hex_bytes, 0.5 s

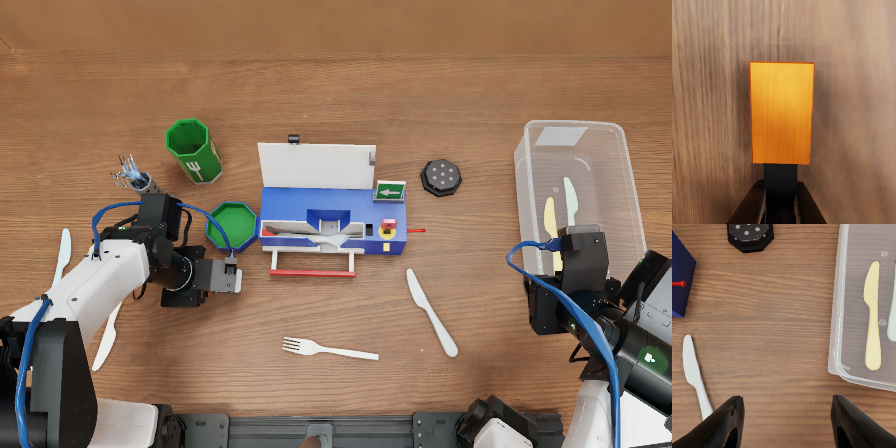R 284 649 158, -6 82 57, 100 0 9, 43. L -243 844 193, 19 98 0, -1 0 -100, 14. Camera 861, -1 94 35, 100 1 0

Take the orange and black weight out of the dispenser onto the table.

800800800800800800878806800800800800800A42
